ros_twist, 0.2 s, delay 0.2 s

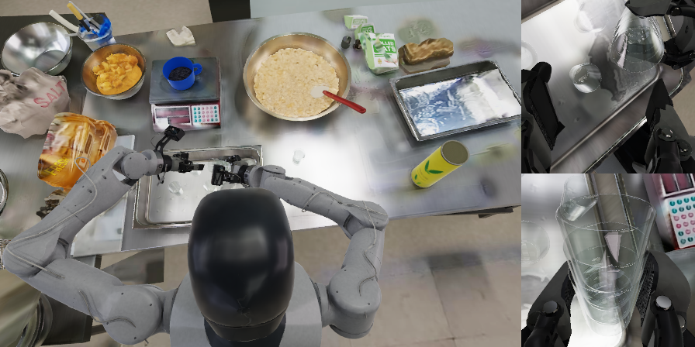R 481 101 155, 47 75 -47, 84 -22 49, 51. L 463 189 220, 28 -60 -75, -48 -77 43, 70. Camera 29 -46 1209, 36 0 -93, -4 -100 -2

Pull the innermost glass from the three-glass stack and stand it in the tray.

right_twist: {linear: {x: 0.013, y: 0.040, z: 0.004}, angular: {x: 0.03, y: -0.06, z: 0.05}}
right_gripper: {position: 0.010}
left_twist: {linear: {x: -0.008, y: -0.002, z: 0.009}, angular: {x: -0.06, y: -0.01, z: 0.00}}
left_gripper: {position: 0.070}
